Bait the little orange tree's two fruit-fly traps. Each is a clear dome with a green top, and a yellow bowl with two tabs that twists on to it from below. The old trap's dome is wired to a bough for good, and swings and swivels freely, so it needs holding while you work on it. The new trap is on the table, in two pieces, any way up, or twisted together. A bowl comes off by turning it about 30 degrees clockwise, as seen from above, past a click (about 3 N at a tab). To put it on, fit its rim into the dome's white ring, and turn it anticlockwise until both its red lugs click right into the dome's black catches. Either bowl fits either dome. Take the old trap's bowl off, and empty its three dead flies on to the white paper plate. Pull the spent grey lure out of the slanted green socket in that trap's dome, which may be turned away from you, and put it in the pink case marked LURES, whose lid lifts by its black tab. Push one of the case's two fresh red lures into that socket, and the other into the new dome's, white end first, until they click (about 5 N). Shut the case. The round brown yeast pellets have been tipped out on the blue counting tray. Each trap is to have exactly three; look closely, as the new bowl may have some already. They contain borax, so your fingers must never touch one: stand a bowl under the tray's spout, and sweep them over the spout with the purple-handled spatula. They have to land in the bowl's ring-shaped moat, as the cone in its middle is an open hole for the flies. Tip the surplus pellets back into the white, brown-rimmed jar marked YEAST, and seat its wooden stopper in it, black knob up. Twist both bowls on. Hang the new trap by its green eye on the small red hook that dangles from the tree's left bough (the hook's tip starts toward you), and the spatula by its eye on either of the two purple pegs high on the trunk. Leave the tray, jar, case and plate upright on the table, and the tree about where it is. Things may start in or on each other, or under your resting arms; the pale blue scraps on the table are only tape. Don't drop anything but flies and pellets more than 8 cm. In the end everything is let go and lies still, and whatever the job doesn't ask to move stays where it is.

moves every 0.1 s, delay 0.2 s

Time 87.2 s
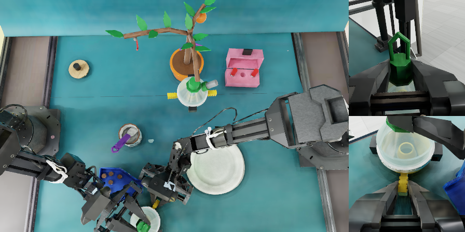C575 R485695236464558427411502545012 L481674222579513440439504420024

R498502501
hold
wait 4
R499499501500501500523
R500498502500501500523
R501499501500500500517
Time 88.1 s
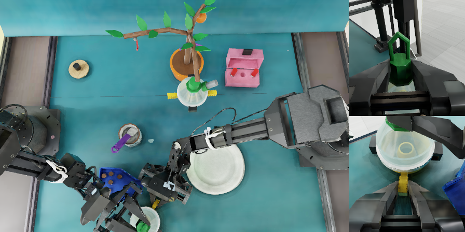C575 R485695236464558427411502546017 L481674221579513440439505421024

R501498500
R509488512499501500500
R517477523
R527472527500507501500
R534471525500513503500
